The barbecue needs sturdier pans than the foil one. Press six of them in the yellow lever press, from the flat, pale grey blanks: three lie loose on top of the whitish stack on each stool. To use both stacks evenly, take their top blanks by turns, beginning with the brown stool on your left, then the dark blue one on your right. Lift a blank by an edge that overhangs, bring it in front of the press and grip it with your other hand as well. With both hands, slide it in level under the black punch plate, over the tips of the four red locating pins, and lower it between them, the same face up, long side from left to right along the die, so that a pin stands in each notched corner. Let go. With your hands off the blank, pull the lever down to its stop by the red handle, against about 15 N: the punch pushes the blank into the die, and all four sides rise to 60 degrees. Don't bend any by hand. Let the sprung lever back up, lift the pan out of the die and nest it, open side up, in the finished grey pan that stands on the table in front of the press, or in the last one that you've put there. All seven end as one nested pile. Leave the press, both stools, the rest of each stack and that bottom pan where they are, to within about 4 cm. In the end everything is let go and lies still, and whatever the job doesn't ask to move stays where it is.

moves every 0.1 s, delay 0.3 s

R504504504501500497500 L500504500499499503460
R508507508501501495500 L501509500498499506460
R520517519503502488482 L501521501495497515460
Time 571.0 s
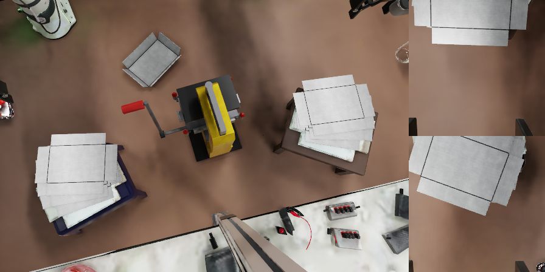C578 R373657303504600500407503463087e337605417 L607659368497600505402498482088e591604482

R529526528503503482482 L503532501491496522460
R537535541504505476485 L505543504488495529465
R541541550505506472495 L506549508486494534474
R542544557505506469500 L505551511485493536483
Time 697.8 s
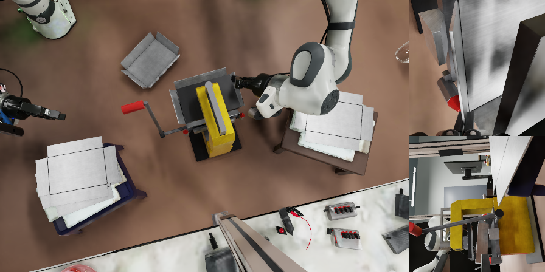C578 R380716313598502481499600505030e326616393 L524717351439564547421447470003e585637430

R492518478495497499500 L492471554506497504497
R495512486496498499500 L492472555505497504497
R497507491496498499500 L492475557504496504497
R497505493496499499500 L491479558503496503497
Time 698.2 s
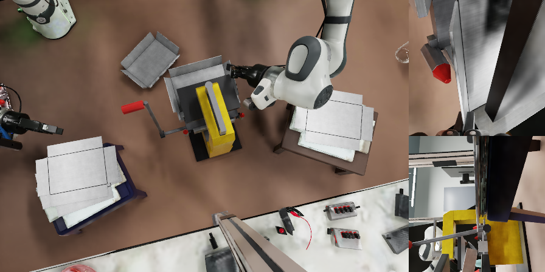C578 R375725304598501482499600504030e324624382 L520714361438558553422447466003e584633434

R497504494496499499500 L489483561500495502497
R497505495496499499500 L488487565498495502497
R498505496497499499500 L481495567496494501497
R499505497 L475501568494492500497
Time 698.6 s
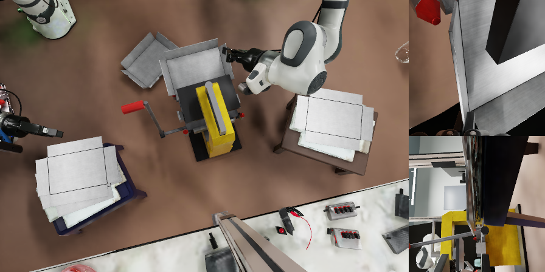C578 R375726302598501483499600503030e323627379 L516710374437553556423448463003e584625441

R500503498 L461513560492487499497
L451522553491483497497
L445530547490480496497
R501498500 L443535543491479495497
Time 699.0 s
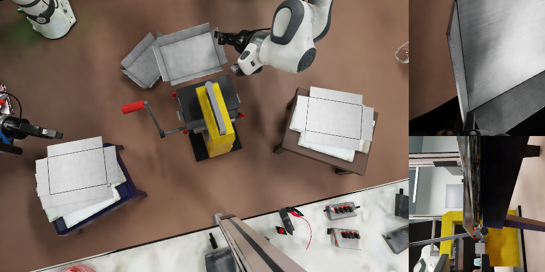C578 R374727301599500483500600501030e323628378 L508710389435554554424448460003e582616452

R501498501 L444536539491477494497
R501498501 L446536535491477494497
R501498501 L448536533491477493497
R501498501 L449535530491477493497
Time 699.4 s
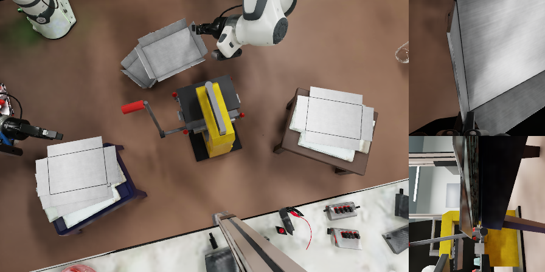C578 R374727301599500484500600500030e322629377 L487721401429559539430447452003e577611462

L451536527492478493497
L451538524492479494497
L463533516493484495497
L473526507494488496497
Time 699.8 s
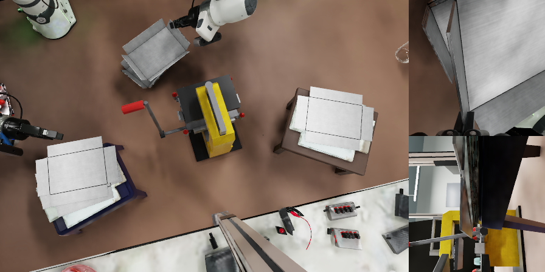C578 R374727301599499484501600500030e323629377 L468731410426564521438447442003e570610466

L488515496495492497497
L499506488496494498497
L506500487496496498497
L508497489496497499497
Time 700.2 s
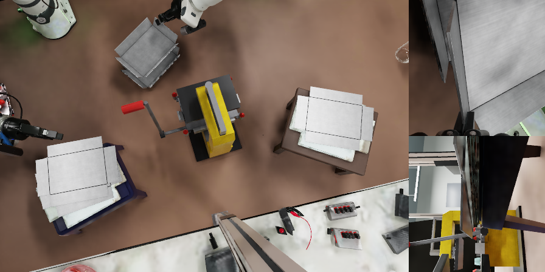C578 R374727301599499484501600500030e322629377 L451742420427568505446447434003e560615464

L509496491496498499497
L510496492496498499497
L509496494497499499497
L508495497
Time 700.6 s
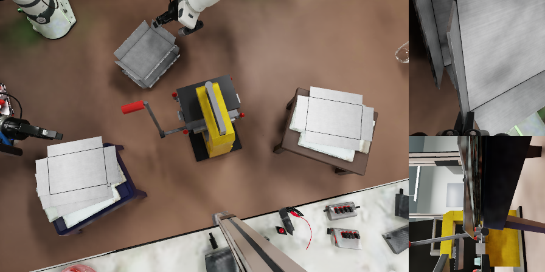C578 R374727301599499484501600500030e322629377 L449744419427569503448447433003e558617461

L505495499
L504495502
L504496504
L504498504
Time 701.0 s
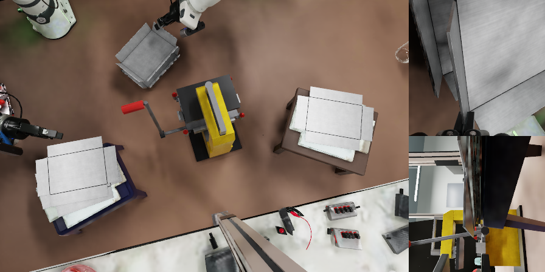C578 R374727301599499484501600500030e322629378 L451744416428569500448446434003e559617461

L503500504
L502500502
hold
hold
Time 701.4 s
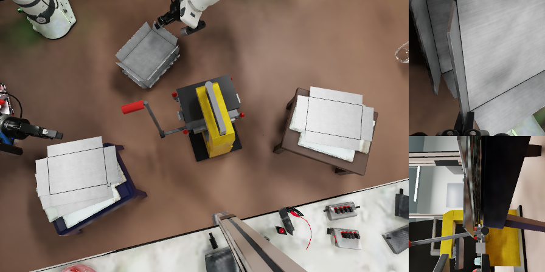C578 R374727301599499484501600500030e322629378 L452743417428569499448445434003e559616462

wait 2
L498503500
L498507500501500499497
L497515500502501498497
L497524500503501496497
L496533500504502495497
L495538499505502494497
L493535496504502495497
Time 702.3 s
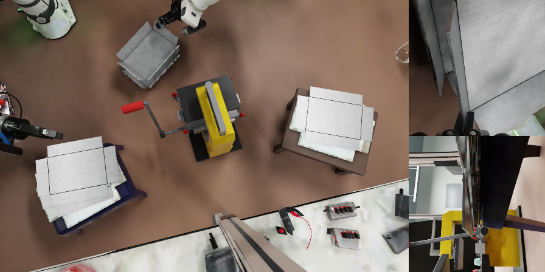C578 R374727301599500484500600500030e322628378 L452743417428570500447446434003e559616462

L492530493503501496497
L492522492501500497497
L492515493
L493511494
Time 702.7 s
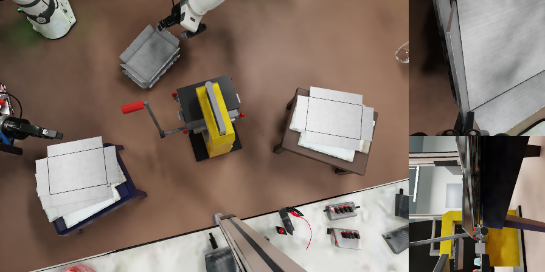C578 R374727301599500484500600500030e322628378 L453750419431572505444451434003e558619459

L493509495
L494509496
L494510496
L494509497
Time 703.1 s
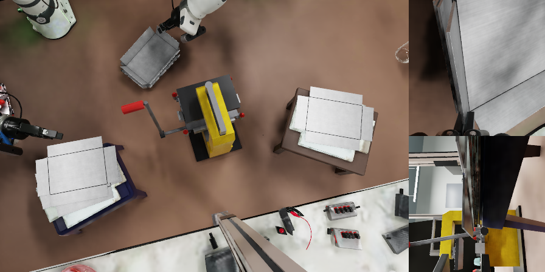C578 R374727301599500484500600500030e322628378 L453752418431573505444452433003e557621456

L496508497
L498505497
L500502498
hold
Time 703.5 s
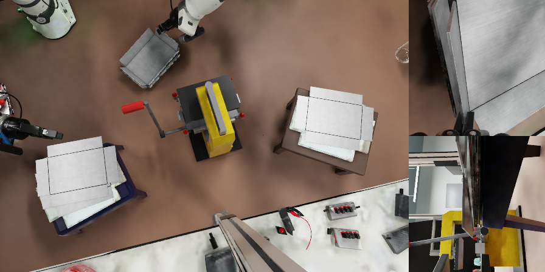C578 R374727301599500484500600500030e322628378 L451754418432574505443452433003e555622456

hold
hold
hold
hold
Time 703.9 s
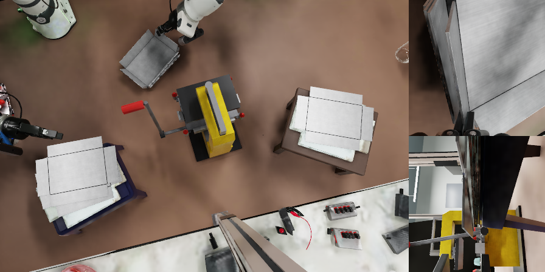C578 R374727301599500484500600500030e322628378 L451755417433574505443452433003e554623455

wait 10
R501500495 L501498501500500500514
R503500490 L501498501500500500513
R506500479 L502498501500500500512
R509501470 L502499501
R509503469500499500500 L505498502
R508506472 L507496501
